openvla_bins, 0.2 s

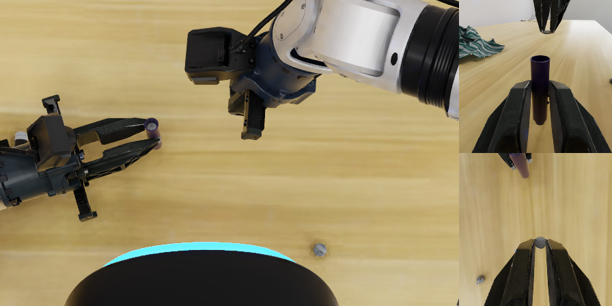R 7 -44 783, -37 28 89, 7 -94 32, 8. L -76 -17 813, 95 -30 10, 32 90 -28, 13. Camera 842, 1 -30 -95

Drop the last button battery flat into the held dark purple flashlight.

117 132 128 128 128 128 8 128 128 128 128 128 128 0
